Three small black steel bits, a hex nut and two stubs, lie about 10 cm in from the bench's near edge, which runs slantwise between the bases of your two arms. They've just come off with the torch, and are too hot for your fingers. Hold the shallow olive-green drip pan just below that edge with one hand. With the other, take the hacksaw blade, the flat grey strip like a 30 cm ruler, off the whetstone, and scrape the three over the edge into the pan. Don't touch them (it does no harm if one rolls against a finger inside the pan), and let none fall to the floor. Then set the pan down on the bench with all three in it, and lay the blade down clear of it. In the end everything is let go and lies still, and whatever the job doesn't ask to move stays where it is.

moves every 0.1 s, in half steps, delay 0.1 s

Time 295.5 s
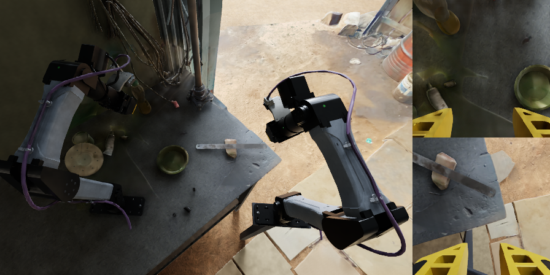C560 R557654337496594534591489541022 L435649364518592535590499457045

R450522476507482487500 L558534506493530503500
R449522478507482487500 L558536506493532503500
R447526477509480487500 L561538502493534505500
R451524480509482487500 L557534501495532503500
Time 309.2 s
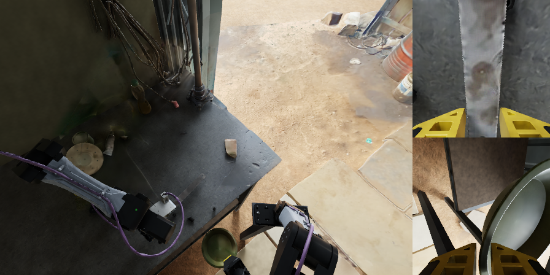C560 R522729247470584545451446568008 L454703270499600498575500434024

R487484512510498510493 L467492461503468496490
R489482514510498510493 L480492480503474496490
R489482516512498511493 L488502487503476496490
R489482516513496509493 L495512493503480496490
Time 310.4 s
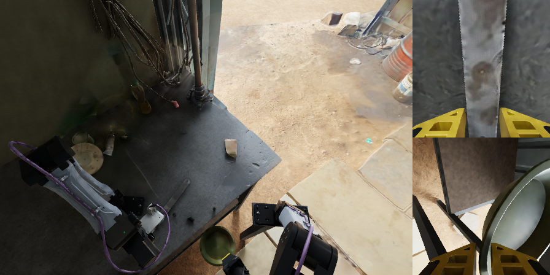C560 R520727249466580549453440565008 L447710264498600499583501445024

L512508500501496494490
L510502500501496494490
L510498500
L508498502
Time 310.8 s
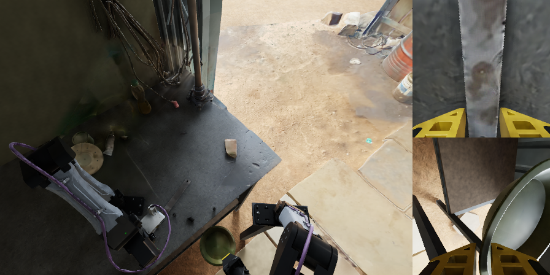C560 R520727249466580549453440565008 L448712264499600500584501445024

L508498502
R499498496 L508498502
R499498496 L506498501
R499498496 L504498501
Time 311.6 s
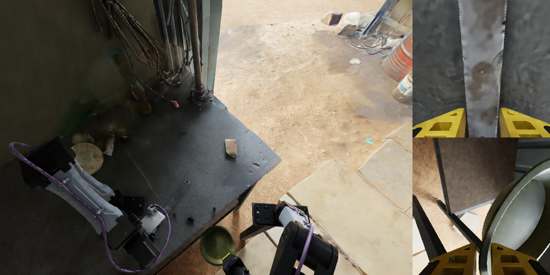C560 R520727249465580548453441565008 L448712264500600499584500446024

L504498503
L502498502
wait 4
R491504504 L509498496
R481508513496500497493 L516498489
R472508519 L526498483498502502490
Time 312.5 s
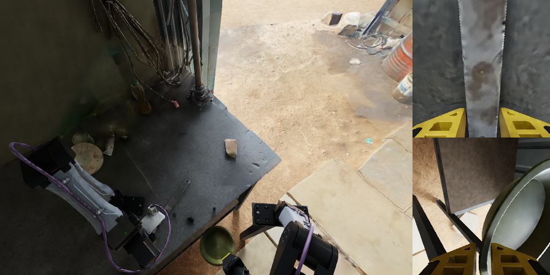C560 R520727249466580549451441564008 L448712264500600500584500446024

R465508523 L536496475
R465510520494500501493 L548494465
R467510514493500503493 L553492460495504497490
R472508509493498505493 L553494460495504497490
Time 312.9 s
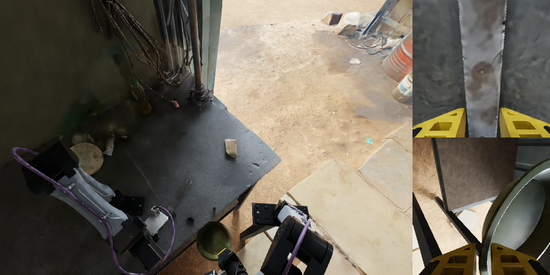C560 R516727254469581549451442565008 L452712262499600501585502447024

R475508503494498507493 L553494460494504499490
R480508500494498507493 L553496460494504499490
R482508496494500507493 L553496460494506499490
R484506499494502507493 L551496459494506499490
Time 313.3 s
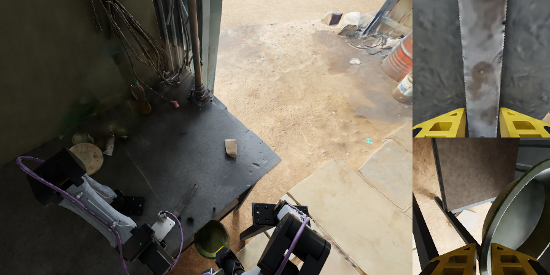C560 R515727255469582548449443564007 L459712258499600501585501448024

R486506499494502507493 L551496459494506499490
R486506499494502507493 L551498461494506499490
R486506497494502509493 L548498463496504499490
R488506498496502507493 L546498464496504499490
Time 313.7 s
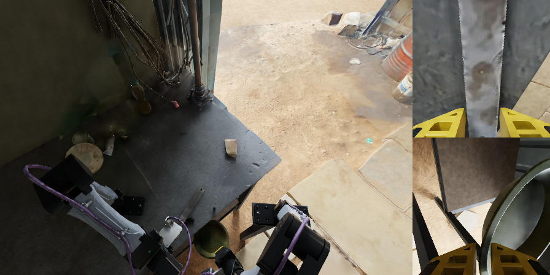C560 R514728255469582548450443565007 L465712253499600500585501447024

R491504496497500505493 L544498466496504501490
R492500498 L538498471500506498490
R496500501 L536500475507506495490
L531500478505506497490
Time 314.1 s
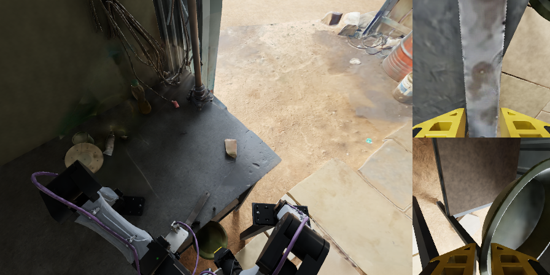C560 R513728254467582546451443566007 L470711250501600500585499447024

L531502480502504500490
L526502481
L524502482
L520502484499504504490
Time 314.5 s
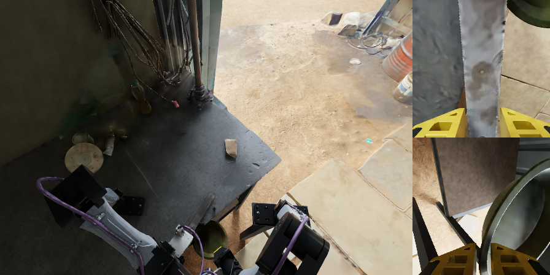C560 R513728254466582547452443566007 L474711247503600501585498447024

L517502485501506504490
L517502485501506506490
L517502485501506506490
L512502490501504506490
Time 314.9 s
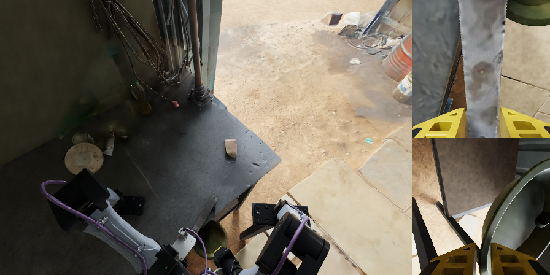C560 R513728254466582546451443566007 L477711245503600500585497447024

L505502495501504506490
L500504498501504506490
L500504498501504506490
L500504498501504506490
L500504498501504506490
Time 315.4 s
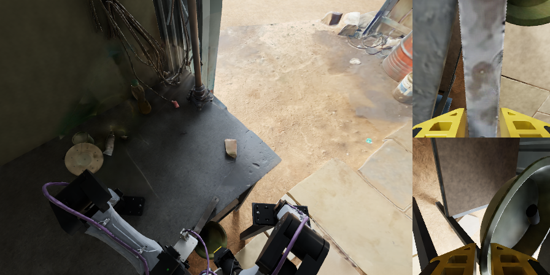C560 R513728254466582546451443566007 L478711245503600500585497447024

L500502498501504506490
hold
L499500496
L496500497
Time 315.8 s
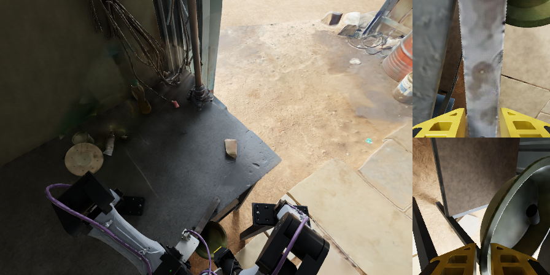C560 R513728254466582546451443566007 L478711245502600501584499445024

hold
hold
hold
hold
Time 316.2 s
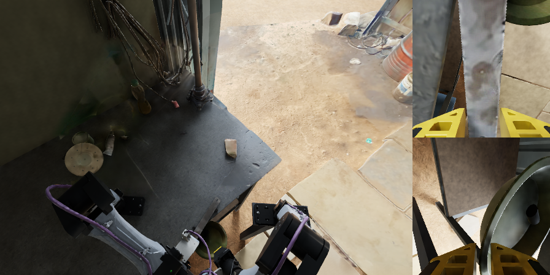C560 R513728254466582546451443566007 L478711244501600501584500445024

hold
R509500508502502500494
R519500516
R535500529504504503494
R545498538503506505494
R551498539503506507494
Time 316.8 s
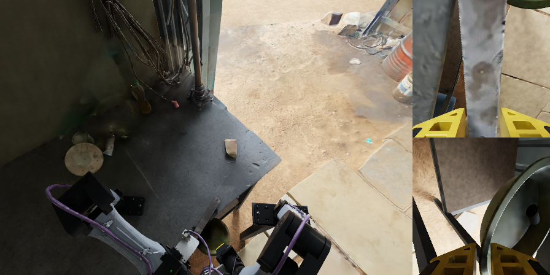C560 R518728259468581549451441565007 L478711244501600501584500445024

R552498537500506508494
R548500534500508508494
R545502531498508508494
R536504524498508508494
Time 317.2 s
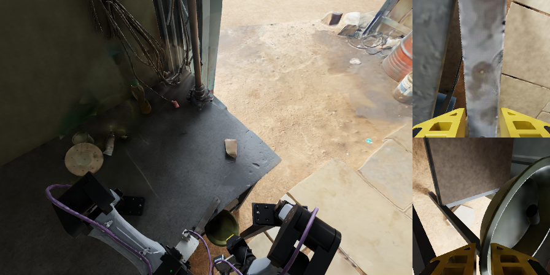C560 R526727266468579552453439564007 L478711244501600501584500445024

R533502521498506508494
R524504513498506508494 L503500496
R520504512499506506494 L507500495
R513504507497504505494 L512500492
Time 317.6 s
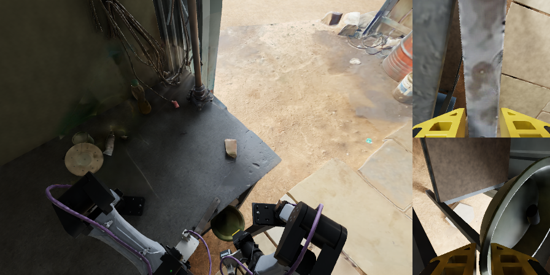C560 R531727269467578553456438564007 L478711244501600501584500445024

R507504504 L516500489
R504502501 L516500489
R500504498 L514500491
R502504498 L514500491
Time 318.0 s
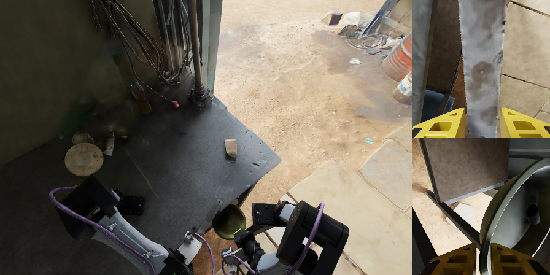C560 R532727270467578553457438565007 L481712242501600500584499445024

R502504498 L514500491
R502504500 L509484494
L505468497
L486462499
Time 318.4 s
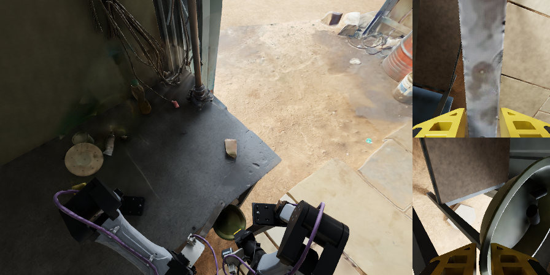C560 R532727270466578552458438566007 L483710241501600501584500446024

L472462498
L453468499
L444470497
R491500494 L433478499
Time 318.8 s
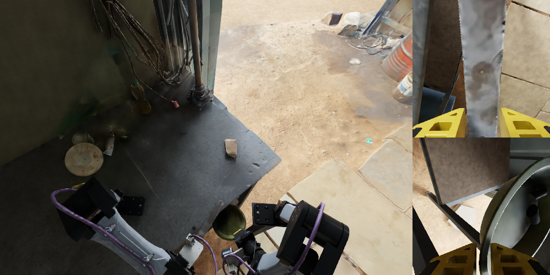C560 R532727270466578552458438566007 L479707240501600501583500445024

R480500486 L430488504
R461500470 L434492503500498500490
R446502456 L436492501
R436500452 L439492500496498499490
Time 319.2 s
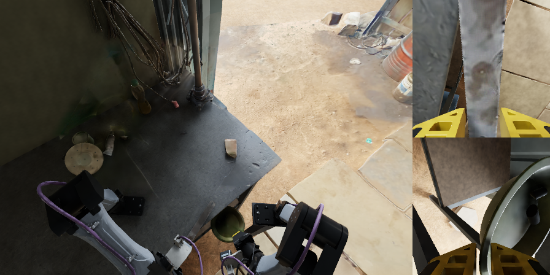C560 R528728265465579550459439568007 L470706240499600502583502444024

R437500459507498495494 L443492501
R458498477509498494494 L459492500495498497490
R466498487512496492494 L464494497495498497490
R473498493512496490494 L466498497495498497490
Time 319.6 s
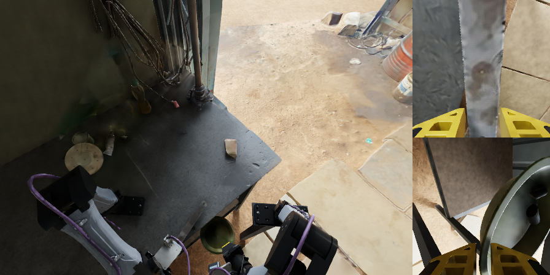C560 R519728258463579549461440569007 L463706241499600502582502443024

R471498492512498490494 L464500497495498497490
R469498490510498492494 L474506497495498495490
R475496493510498492494 L487510495493496494490
R480498498510498492494 L495514493493496494490
